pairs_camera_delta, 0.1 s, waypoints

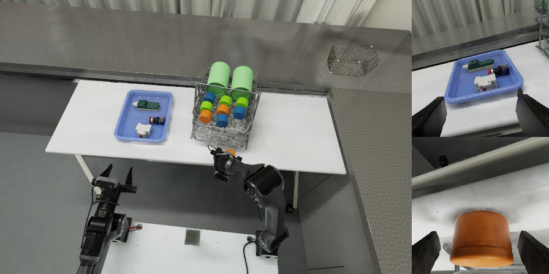R 112 96 1095, 24 -2 97, -90 -38 22, 72. L -324 123 874, 9 -77 63, 97 22 13, 69. Camera 1011, 2 -52 -85

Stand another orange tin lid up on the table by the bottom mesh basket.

R: position x=+1 y=+1 z=-36 rotation rx=+1.3 ry=-2.5 rz=+7.5 grip=+1 | L: position x=+70 y=-30 z=+8 rotation rx=-18.2 ry=+6.1 rz=+10.3 grip=-4
